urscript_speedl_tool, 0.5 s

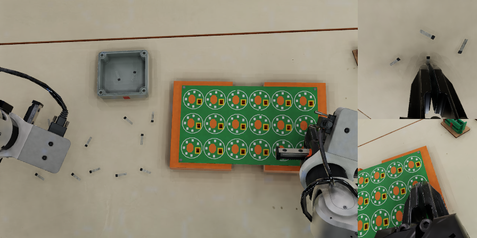R 137 649 155, 3 65 76, 100 0 -5, 1. L -284 678 144, 2 100 2, -37 3 -93, 2. Camera 690, -8 96 26, 100 8 0

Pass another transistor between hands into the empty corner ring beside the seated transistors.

speedl(in_tool([-0.006, 0.001, 0.007, 0.00, 0.00, 0.00]), a=5) # right
rq_move(255) # right
speedl(in_tool([0.020, -0.007, -0.050, 0.11, 0.06, -0.14]), a=5) # left
rq_move(255) # left
